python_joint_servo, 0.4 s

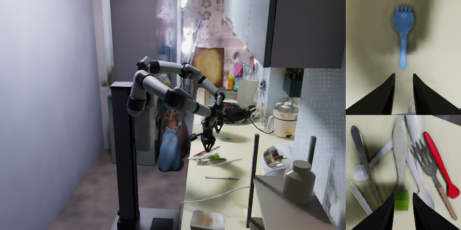R joints -75 39 -87 -93 -48 -48 -44, 417 -98 56, 1 2 -100, -27 96 2, 25. L joints -85 22 -109 -57 127 52 8, 491 200 55, -1 -1 -100, -19 -98 1, 25. Torso joints 609. Base. Camera 377 -1773 882, -9 93 -34, 100 10 0
right.servo_j([-1.314, 0.685, -1.511, -1.632, -0.837, -0.843, -0.775])
right.gripper.move(0.025)
left.servo_j([-1.486, 0.382, -1.895, -0.989, 2.211, 0.910, 0.142])
left.gripper.move(0.025)
torso.move(0.609)
base.move(0.000, 0.000, 0.000)

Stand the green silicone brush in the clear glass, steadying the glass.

right.gripper.move(0.026)
left.servo_j([-1.519, 0.394, -1.894, -1.005, 2.224, 0.929, 0.146])
base.move(0.000, 0.000, -0.001)
